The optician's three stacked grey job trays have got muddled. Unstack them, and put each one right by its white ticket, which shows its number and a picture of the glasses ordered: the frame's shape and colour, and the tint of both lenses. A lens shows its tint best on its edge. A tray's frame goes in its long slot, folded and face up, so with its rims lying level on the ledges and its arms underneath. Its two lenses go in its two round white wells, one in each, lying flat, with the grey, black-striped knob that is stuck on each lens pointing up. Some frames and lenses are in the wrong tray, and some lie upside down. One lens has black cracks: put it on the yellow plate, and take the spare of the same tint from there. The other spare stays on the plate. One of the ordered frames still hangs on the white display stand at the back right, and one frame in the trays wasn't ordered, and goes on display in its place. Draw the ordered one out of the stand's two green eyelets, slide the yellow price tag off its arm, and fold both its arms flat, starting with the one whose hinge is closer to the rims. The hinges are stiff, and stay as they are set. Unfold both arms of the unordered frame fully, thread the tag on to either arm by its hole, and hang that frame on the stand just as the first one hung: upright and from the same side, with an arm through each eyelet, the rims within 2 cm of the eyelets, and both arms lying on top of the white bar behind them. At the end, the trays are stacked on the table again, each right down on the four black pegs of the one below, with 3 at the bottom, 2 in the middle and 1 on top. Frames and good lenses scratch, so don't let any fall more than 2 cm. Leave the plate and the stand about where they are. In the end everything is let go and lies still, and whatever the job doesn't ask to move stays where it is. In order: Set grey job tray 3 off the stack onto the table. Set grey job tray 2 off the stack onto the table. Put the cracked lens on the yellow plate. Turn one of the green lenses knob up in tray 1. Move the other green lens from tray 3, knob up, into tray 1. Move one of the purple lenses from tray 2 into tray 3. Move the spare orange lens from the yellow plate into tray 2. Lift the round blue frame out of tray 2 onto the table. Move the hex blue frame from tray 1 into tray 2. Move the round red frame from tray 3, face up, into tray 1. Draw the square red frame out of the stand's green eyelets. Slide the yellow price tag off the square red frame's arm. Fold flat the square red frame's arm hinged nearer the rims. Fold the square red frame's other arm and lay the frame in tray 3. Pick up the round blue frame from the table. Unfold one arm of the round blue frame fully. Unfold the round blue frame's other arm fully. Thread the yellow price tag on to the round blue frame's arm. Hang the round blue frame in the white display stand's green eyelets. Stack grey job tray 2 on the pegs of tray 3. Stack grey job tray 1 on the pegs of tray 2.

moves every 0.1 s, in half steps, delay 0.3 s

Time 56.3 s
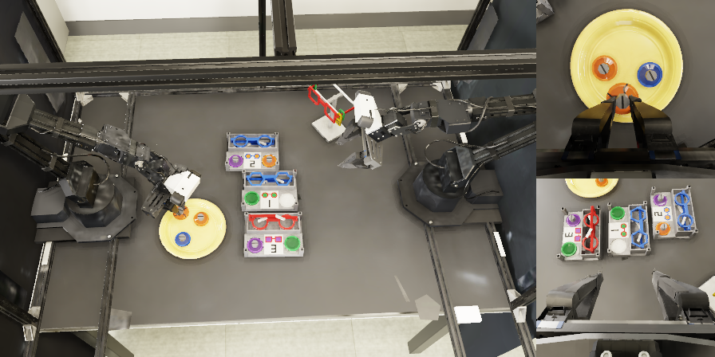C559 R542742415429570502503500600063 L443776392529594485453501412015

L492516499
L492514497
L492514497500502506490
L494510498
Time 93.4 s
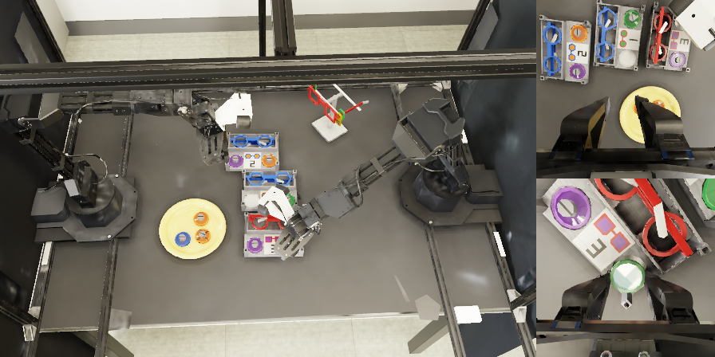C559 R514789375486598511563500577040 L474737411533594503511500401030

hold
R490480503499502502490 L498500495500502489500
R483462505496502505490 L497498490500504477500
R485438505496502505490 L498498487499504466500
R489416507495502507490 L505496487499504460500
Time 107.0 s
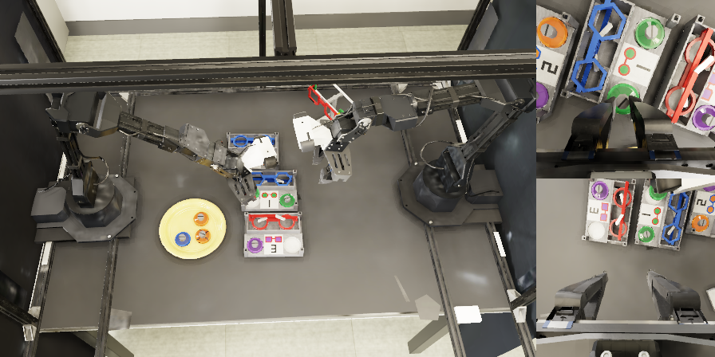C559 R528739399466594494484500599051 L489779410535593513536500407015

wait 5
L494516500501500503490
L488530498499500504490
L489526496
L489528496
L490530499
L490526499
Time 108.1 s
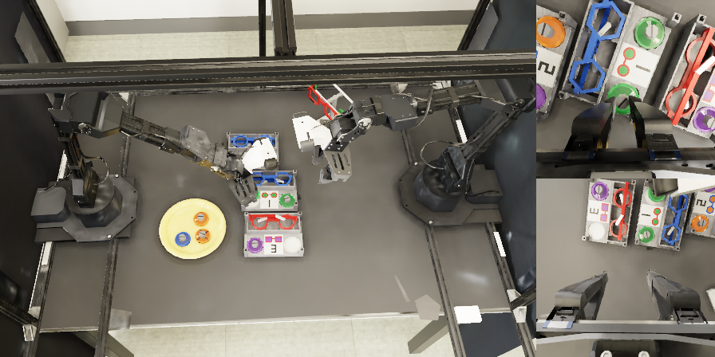C559 R527739399466594494484500599051 L489781410535593513536499407015

L492524497
L491524497
L490520499
L487516500
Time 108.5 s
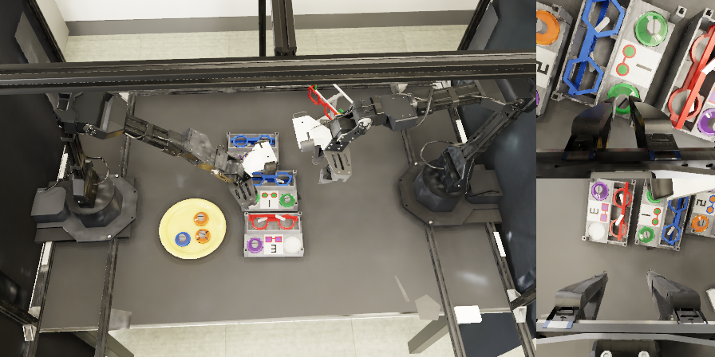C559 R527739399466594494484500599051 L489784410535593513536499407015

L485516499
L486514497
L486510497
L494504498499500502490
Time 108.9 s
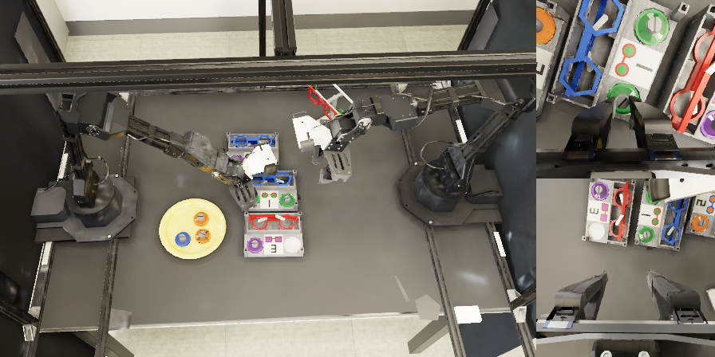C559 R527739399466594494484500599051 L489786410535593513536499407015

L500500500498500499490
hold
hold
hold
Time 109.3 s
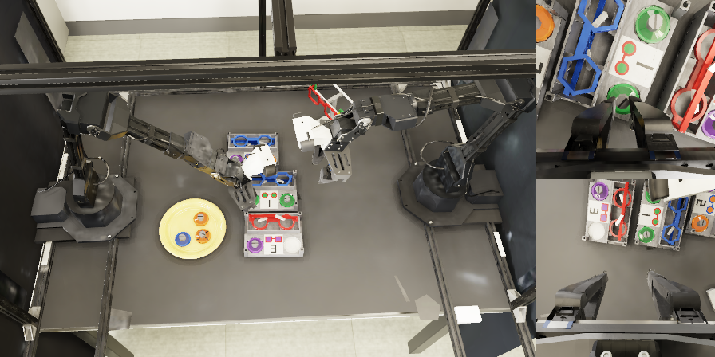C559 R527739399466594494484500599051 L488787409535593512536499407015

hold
hold
L499500502500500500515
L499500502502500501515
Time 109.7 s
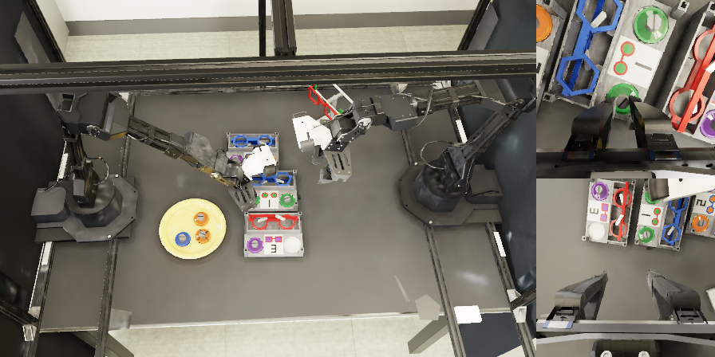C559 R527739399466594494484500599051 L489787409536593512536498407015

L500500500500500500512
hold
hold
hold
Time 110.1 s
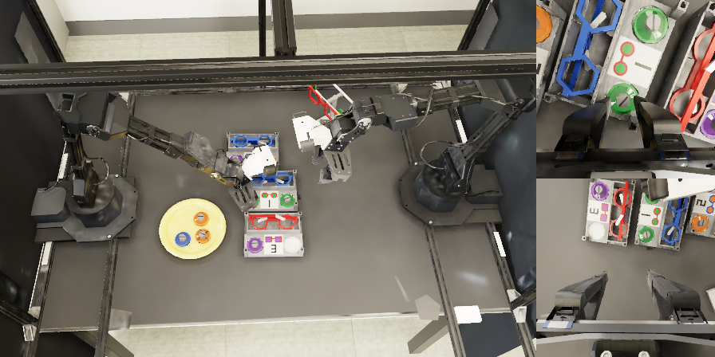C559 R527739399466594494484500599051 L489787409536593512536498407028

hold
L504474501501500498500
L510446501500500494500
L506420519500498494500
L500410536500498494500
L482434557501498498500
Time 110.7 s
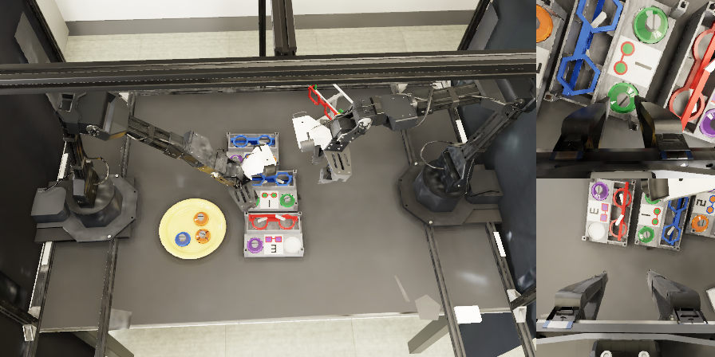C559 R527739399466594494484500599051 L489785409536593512536498407029

L471458570502500501500
L469478563
L467494565501500504500
L467504569
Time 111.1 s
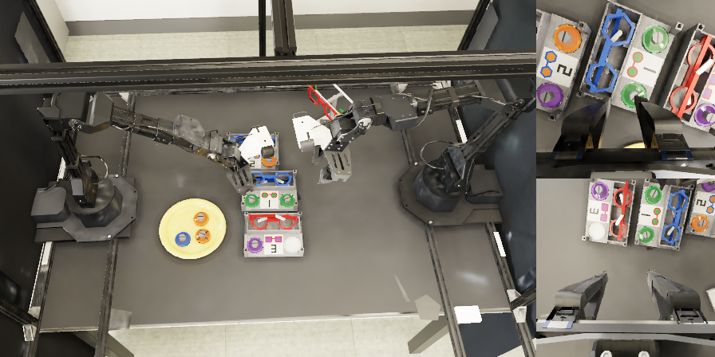C559 R527739399466594494484500599051 L488773416537592512535498406029

L467506569498500506500
L471514570
L477518560499498504500
L483522549
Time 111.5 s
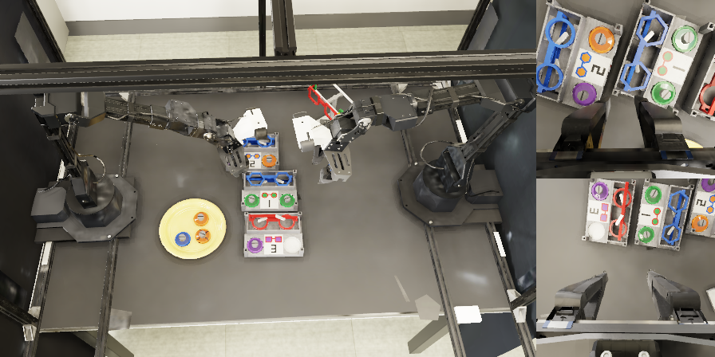C559 R527739399466594494484500599051 L483772428536593513534500406029

L484524539498500506500
L490518522
L492522510
L494524504
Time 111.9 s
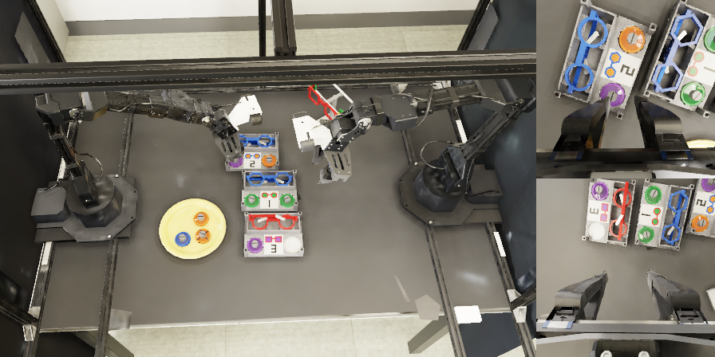C559 R527739399466594494484500599051 L479773439534593513534500406029

L494526504
L492528504
L490528503499500504500
L490526503
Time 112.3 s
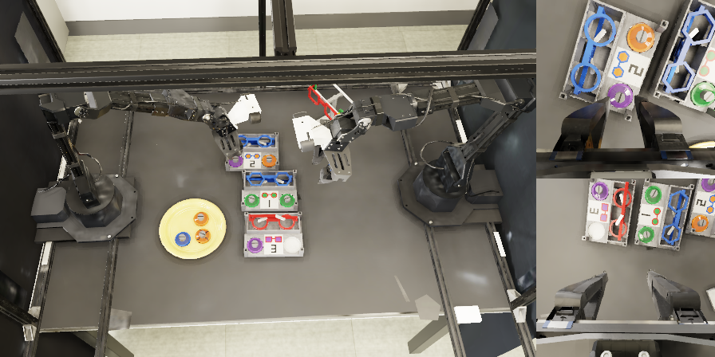C559 R527739399466594494484500599051 L478776442534593513534500406029

L489526500
L491522501499500504500
L492518499
L492514499
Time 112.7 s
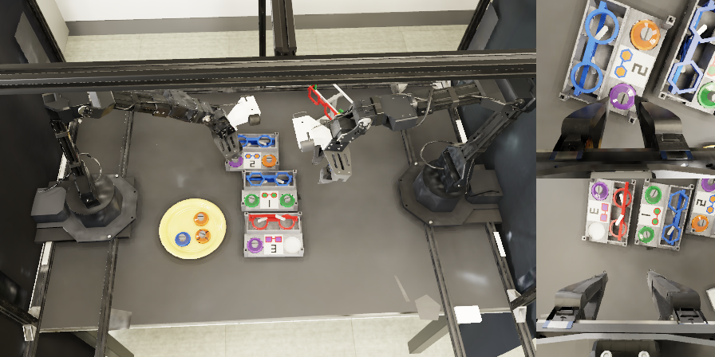C559 R527739399466594494484500599051 L477779443533594512534500406029

L494512500
L496510499
L494508498
L494508498
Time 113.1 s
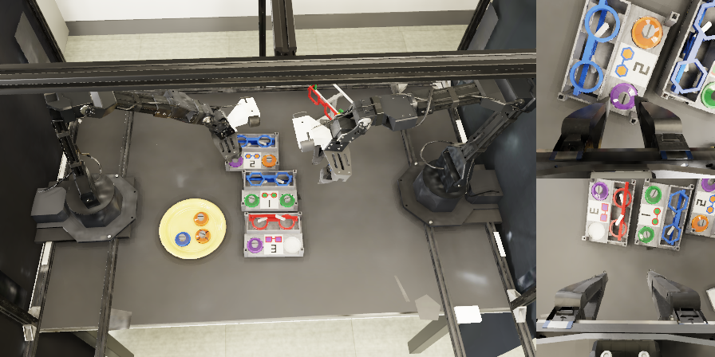C559 R527739399466594494484500599051 L477780443533594512534501406029

L496506499
L498504499
L498504499
hold
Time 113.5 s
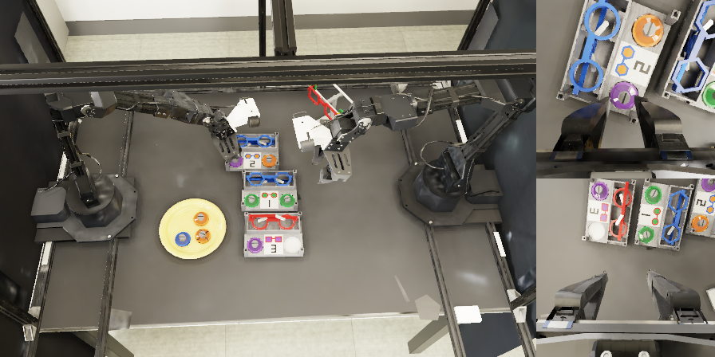C559 R527739399466594494484500599051 L477781443532594512534500406029

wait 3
L498512499
L499520497
L499524497
L501516498498500499500
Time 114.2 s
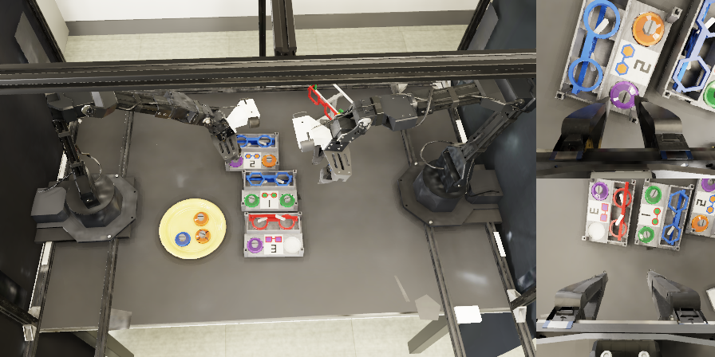C559 R527739399466594494484500599051 L476782443532594512534500406029

L501514498
L501512498
L498516499
L498516499
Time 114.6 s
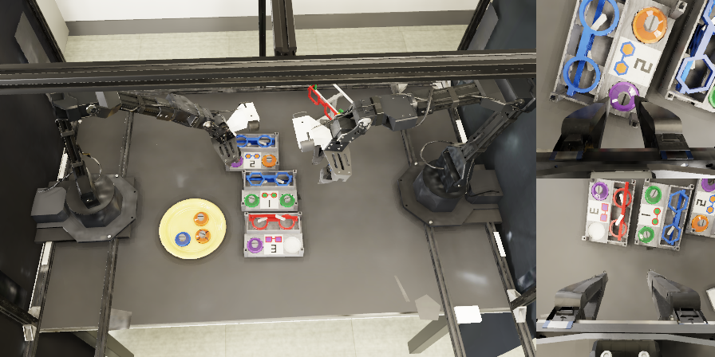C559 R527739399466594494484500599051 L476785442532594511534500406029

L500514500
L501510498
L501506498
hold
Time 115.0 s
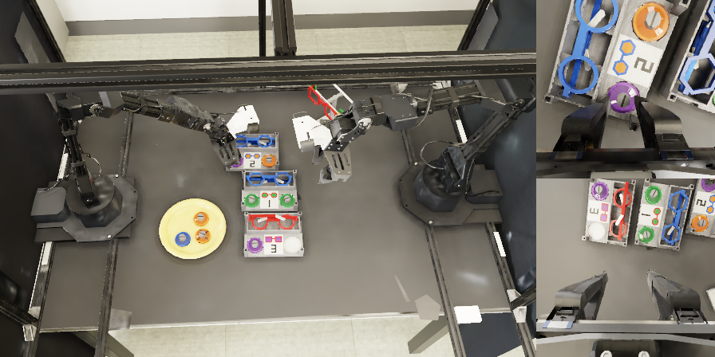C559 R527739399466594494484500599051 L476788442532594511534500406029

hold
hold
L501498498500500500471
L501498498500500500471
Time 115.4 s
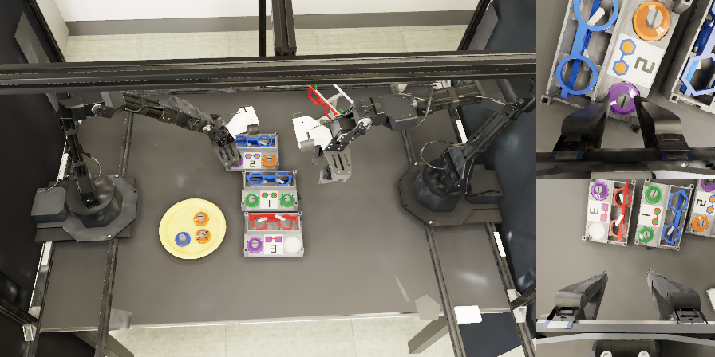C559 R527739399466594494484500599051 L476789442532594511534500406029

L500500500500500500485
L500500500500500500485
L499500497498500499485
R526494505499500502500 L510480497501502496490
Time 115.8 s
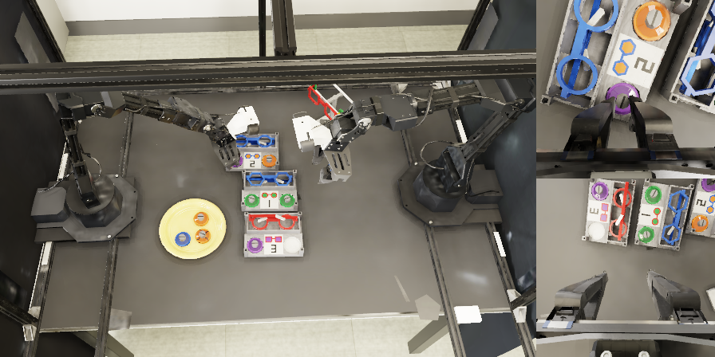C559 R527739399466594494484500599051 L476789442532594511534500406016

R554490508 L520458496502504494490
R576492512499502504500 L520430498502502494490
R585500513 L520408498503502492490
R566506510 L514420496502502494490
R554512508501500496500 L520426484505506493490
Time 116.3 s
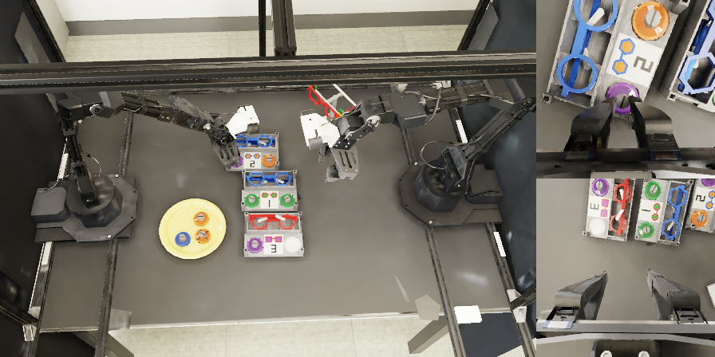C559 R533737400465593494484500599051 L476786442532594511534499406016

R551520507 L531424466503508492490
R544522507500500494500 L534428463503510492490
R525516502 L539446448502512494490
R506510500 L543464439502514494490
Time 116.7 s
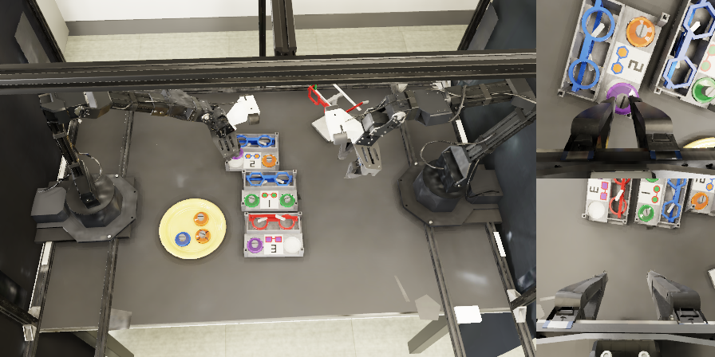C559 R544737402464593494485500599051 L477775440533594510532499405016

R498504499 L549472426502516494490
R498506499 L537480449502512494490
R498504499 L537484449501512496490
R497504501 L541484444501512496490
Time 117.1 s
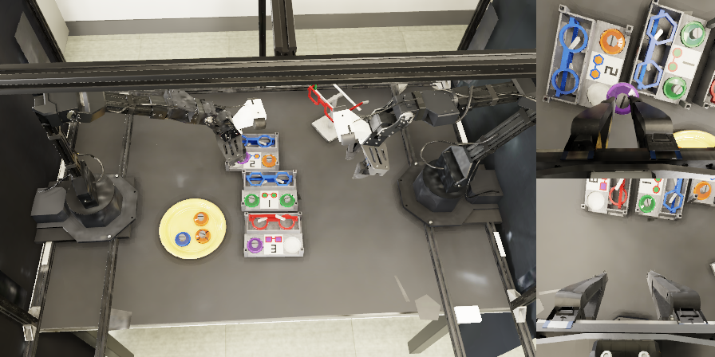C559 R548738402465593494485501599051 L483769431535593508525499403016

R498506499 L550480429502514494490
R498504499 L538484445501512496490
R496504499 L539486448501510496490
L545488444501510496490
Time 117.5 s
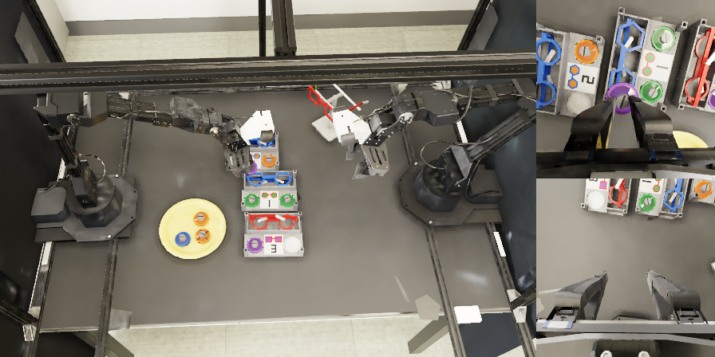C559 R548738402465593494485501599051 L488767421536593506519499402016

L548490428501512496490
L537488443499510496490
L538490445500510494490
L543496443499508496490
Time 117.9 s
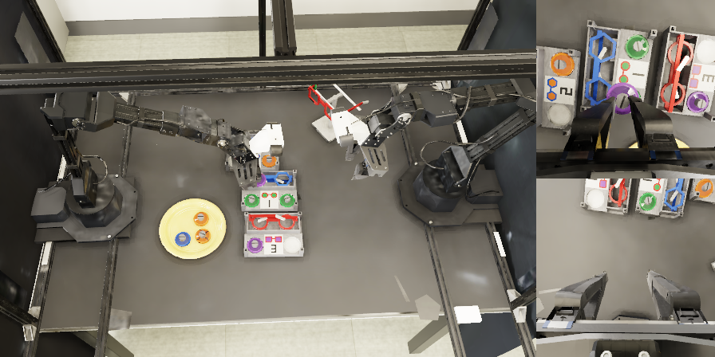C559 R548739402466594494485501599051 L494767411537593504513499401016

L552496429501510496490
L539492444501510496490
L537496443501508496490
L544498439499506496490
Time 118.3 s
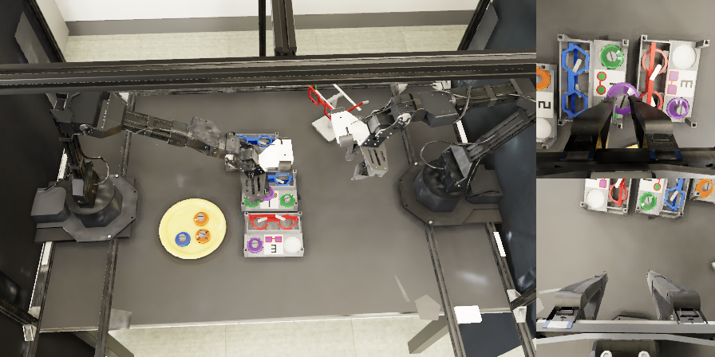C559 R547739402466594494485501599051 L500768401537593502507499400016

L550500429499508496490
L538496439499508496490
L530508449501508496490
L528516457
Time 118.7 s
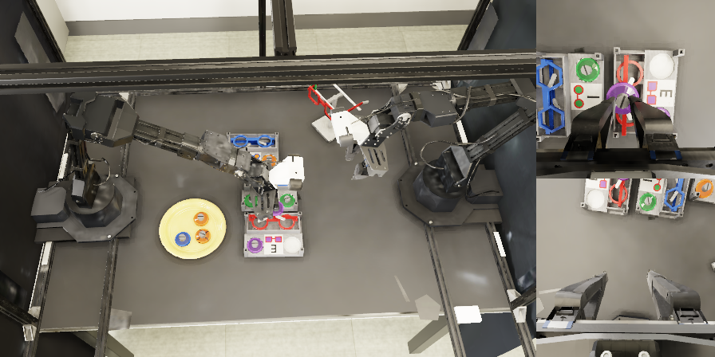C559 R547739402466594494485501599051 L506770391537593501503500400016

L526518456501504498490
L523512457
L521504465499504497490
L521502478499504496490
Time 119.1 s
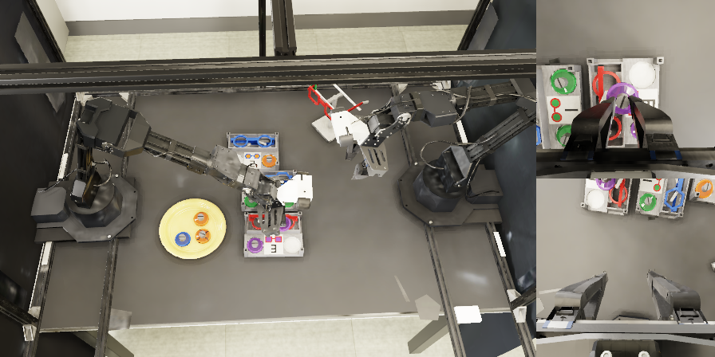C559 R547739402466594494485501599051 L509774383536593500499500400016

L521500482498502493490
L521498488499502491490
L520496486499502491490
L518498485498502493490
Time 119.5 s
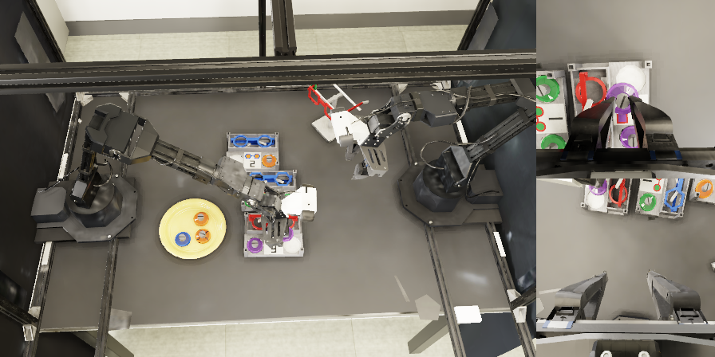C559 R547739402466594494485501599051 L511779379535594499498500400016

L520496486498502493490
L517496487500500494490
L517488489498500493490
L512482489498502493490
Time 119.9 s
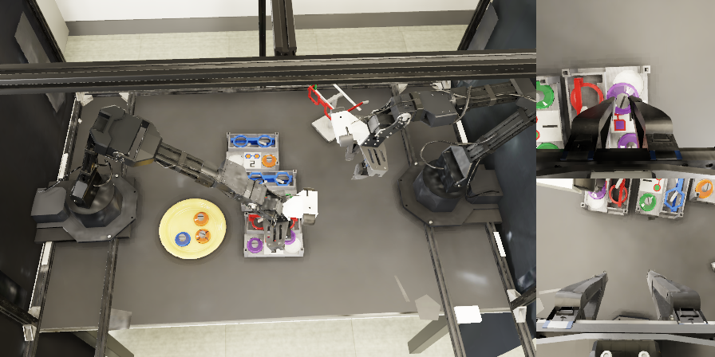C559 R547739402466594494485501599051 L513781378537593499497500400016

L513482492500502494490
L511484493
L512482491
L508486494
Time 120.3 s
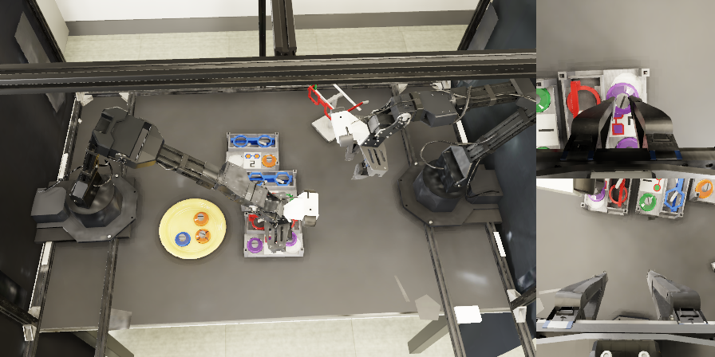C559 R547739402466594494485501599051 L513782377538593499498500400016

L506488496
L503492499
L503494499
L501494498
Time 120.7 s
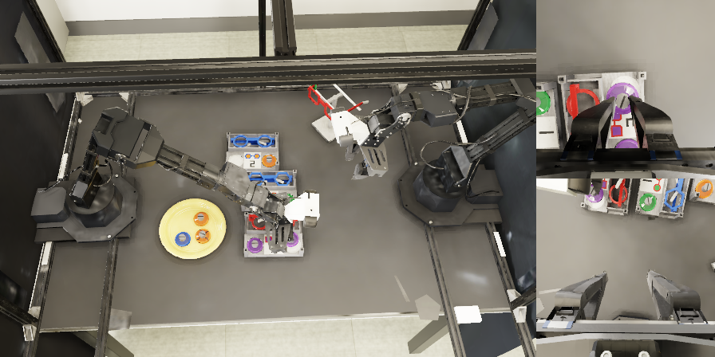C559 R547739402466594494485501599051 L515781376539592499497500400016

L501494498
L500496500
hold
L501496503
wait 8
L496514501499500502490
L491528501
L492528499
L492536499
L496542499
